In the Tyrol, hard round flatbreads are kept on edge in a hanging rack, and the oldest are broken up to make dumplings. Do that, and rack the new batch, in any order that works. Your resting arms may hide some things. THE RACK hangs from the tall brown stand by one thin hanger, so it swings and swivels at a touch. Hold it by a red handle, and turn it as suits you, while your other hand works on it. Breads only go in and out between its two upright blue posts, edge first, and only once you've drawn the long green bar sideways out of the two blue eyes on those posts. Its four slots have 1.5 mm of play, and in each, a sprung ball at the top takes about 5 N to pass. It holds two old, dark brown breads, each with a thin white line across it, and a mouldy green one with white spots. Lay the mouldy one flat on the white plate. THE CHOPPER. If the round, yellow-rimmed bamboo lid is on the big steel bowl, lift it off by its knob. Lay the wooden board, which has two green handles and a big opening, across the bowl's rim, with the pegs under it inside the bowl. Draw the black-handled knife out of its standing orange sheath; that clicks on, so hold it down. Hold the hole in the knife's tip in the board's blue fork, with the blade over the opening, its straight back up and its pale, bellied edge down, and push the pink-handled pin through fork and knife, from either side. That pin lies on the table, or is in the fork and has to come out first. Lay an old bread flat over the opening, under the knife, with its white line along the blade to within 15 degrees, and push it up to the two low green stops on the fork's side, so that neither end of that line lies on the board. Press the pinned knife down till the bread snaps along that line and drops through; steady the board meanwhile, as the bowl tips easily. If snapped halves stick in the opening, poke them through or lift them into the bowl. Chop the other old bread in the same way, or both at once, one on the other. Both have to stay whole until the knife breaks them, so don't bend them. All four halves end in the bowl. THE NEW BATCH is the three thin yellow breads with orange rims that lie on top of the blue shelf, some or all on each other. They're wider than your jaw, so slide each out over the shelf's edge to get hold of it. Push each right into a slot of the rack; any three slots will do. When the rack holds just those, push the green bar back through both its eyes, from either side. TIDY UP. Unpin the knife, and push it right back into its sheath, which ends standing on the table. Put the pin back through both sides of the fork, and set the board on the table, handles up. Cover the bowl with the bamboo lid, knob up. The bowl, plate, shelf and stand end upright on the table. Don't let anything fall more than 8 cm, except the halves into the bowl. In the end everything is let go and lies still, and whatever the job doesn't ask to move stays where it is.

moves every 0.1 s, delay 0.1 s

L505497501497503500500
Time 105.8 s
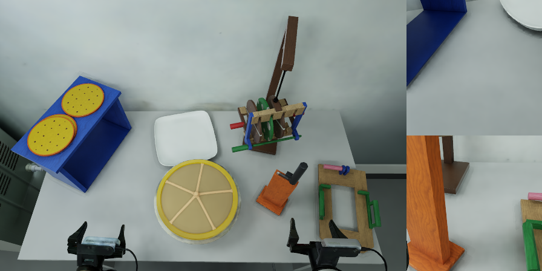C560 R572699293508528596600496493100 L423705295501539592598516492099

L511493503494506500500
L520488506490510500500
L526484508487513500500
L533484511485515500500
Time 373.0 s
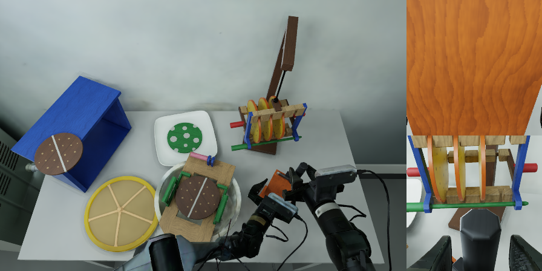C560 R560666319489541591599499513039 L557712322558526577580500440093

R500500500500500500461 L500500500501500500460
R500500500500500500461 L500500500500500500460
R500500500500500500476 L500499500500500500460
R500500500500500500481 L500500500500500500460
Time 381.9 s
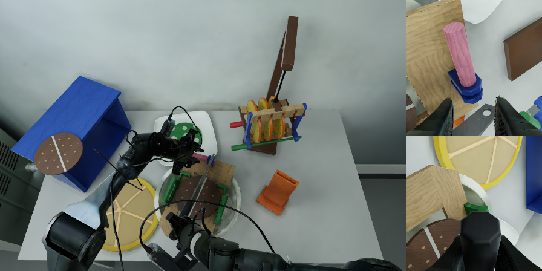C560 R477678288452574547441433546020 L493694346551583523544452576027

R501499502 L494506506490494500500
R501500502 L495506505492495500500
R501500502 L496507505492495500500
R501500502 L496508506492495499500
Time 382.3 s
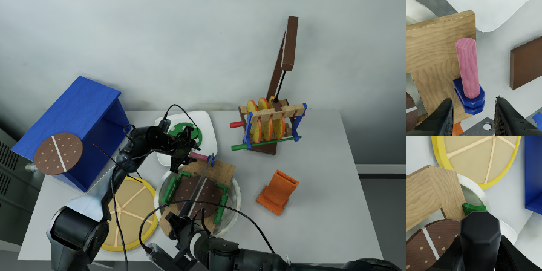C560 R477678288452573548442432545020 L491695347550585518538460583027

L496509506492495499500
L497508505493496500500
L500505503495497500500
L501502502497498499500
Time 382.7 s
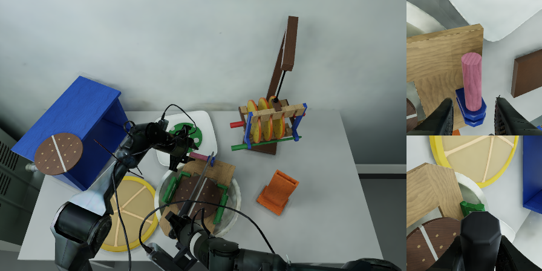C560 R477678289452573549441432544020 L490698348549586515535465587027

L501501502
L501501502
L501501502
L501501501
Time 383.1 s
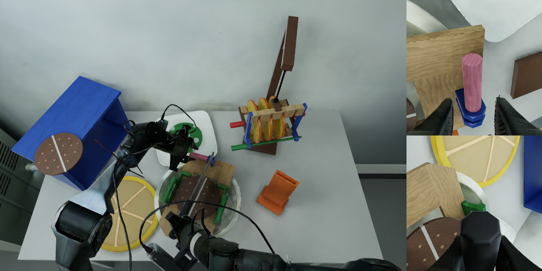C560 R477678289452573549441432544020 L490698349549586515534466588027

hold
hold
hold
hold
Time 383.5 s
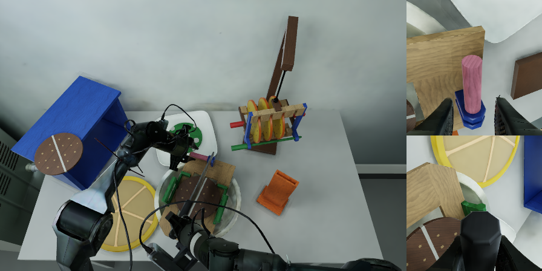C560 R478678289452573549441432544020 L490698349549586514534466588027

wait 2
R499502500 L503506501
R497505500 L506511503
R496507501 L507514504
R496507501 L508513504
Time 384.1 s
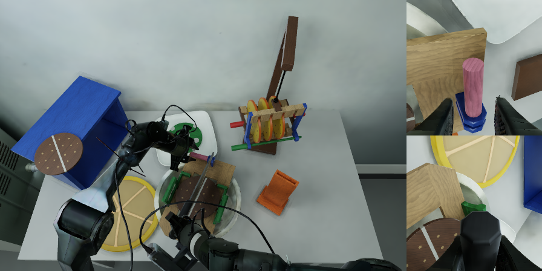C560 R477679289452573549442432544020 L490701350549586513533468589027

R496507501 L508511503
R498506501 L507507501
R499504501 L507507501
R499503501 L507508500
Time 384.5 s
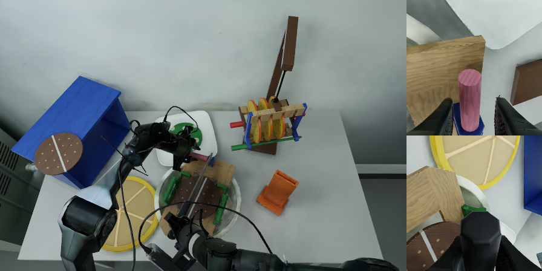C560 R476680289452573549442432544020 L491703351549586514532467589027

R499503501 L507510500
R499503500 L508510500
L506508500
L505506499
